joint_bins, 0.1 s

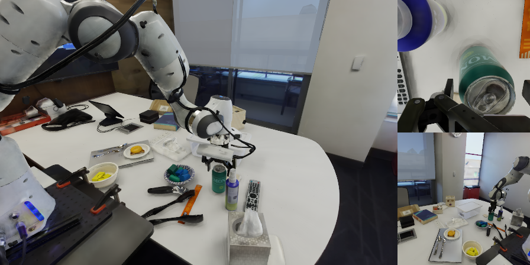R joints -44 53 13 -99 -18 151 -30, 550 -333 98, 0 1 -100, -14 99 1, 86. Camera -61 -624 649, 75 48 -46, 52 -85 -2

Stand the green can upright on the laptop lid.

128 128 128 128 128 128 128 245
